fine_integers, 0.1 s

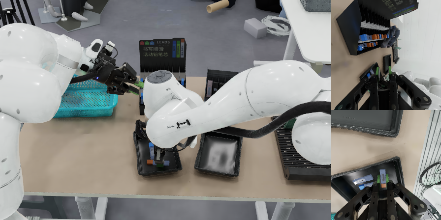R 385 91 18, 0 0 -100, -100 5 0, 15. L 571 170 169, 4 -85 -53, -6 -53 85, 27. Camera -405 53 968, 74 2 -68, 3 -100 0
38464,9118,1781,21633,-22749,24,1500,57145,17001,16915,21269,-424,810,2689

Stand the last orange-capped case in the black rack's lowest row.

38428,9092,2585,21646,-22699,42,41,57153,17004,16914,21267,-432,818,2662
